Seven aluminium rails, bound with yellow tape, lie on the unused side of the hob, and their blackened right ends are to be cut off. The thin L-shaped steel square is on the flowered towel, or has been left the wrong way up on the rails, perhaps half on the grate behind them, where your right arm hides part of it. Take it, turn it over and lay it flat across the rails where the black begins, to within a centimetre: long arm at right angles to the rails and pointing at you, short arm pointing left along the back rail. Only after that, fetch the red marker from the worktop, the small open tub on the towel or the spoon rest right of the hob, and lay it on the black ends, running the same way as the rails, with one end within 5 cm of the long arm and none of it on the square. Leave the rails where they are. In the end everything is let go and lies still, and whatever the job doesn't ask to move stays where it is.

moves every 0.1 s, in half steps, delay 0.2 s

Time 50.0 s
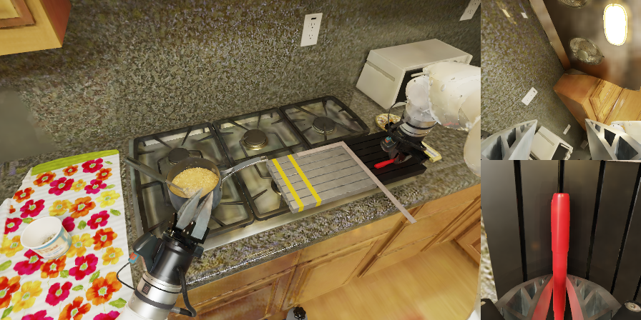C546 R625653394514597518464488593014e596557307 L488608332539457581558443441043e413619207

hold
hold
hold
R496454499497502503509
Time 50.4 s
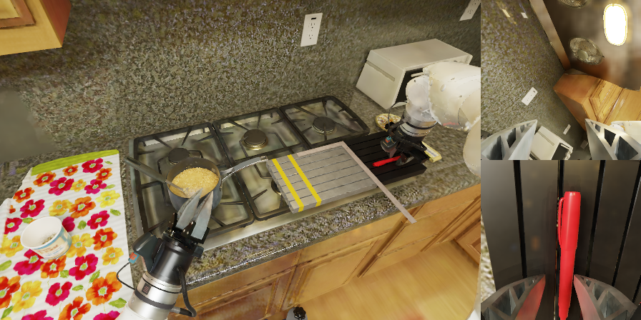C546 R626653394514597518464488593024e596557307 L488608332539457581558443441043e413619207

R496410499496502505509
R496382509502502507513
R495382507499502508508
R497430507
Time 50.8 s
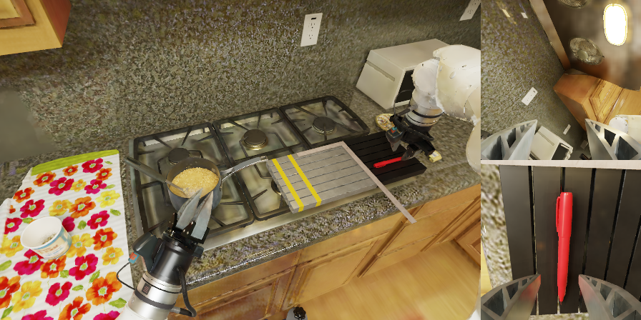C546 R625636392511598514466491594038e596557307 L488608332539457581558443441043e413619207

R500478511
R501506498
hold
hold
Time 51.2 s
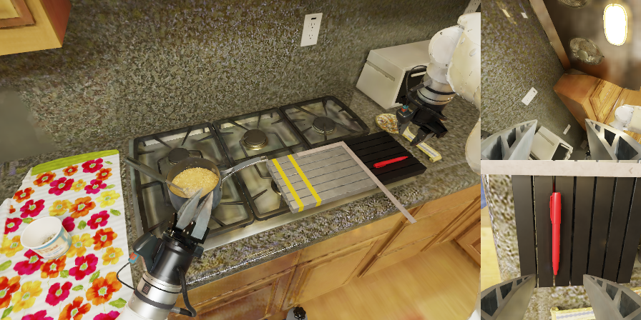C546 R625630393510598514467490594040e597557307 L488608332539457581558443441043e413619207

hold
hold
hold
hold
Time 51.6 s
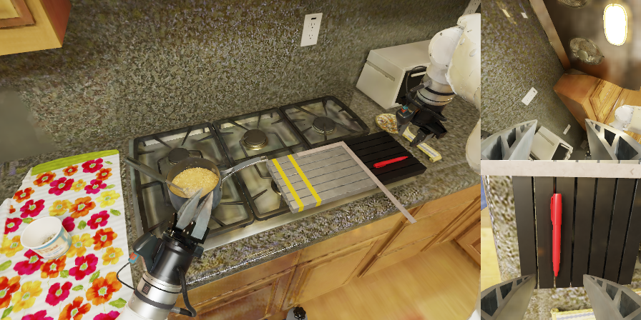C546 R625630393510599514467490594040e597557307 L488608332539457581558443441043e413619207

hold
hold
hold
hold
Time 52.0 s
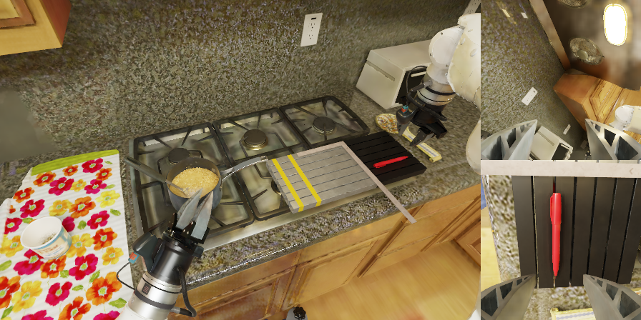C546 R625630393510598514467490594040e597557307 L488608332539457581558443441043e413619207

hold
hold
hold
hold
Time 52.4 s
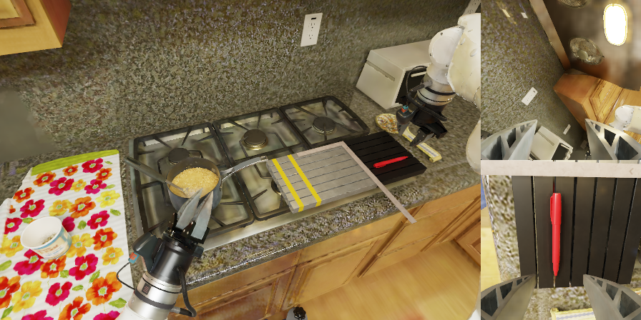C546 R625630393510599514467490594040e597557307 L488608332539457581558443441043e413619207

done
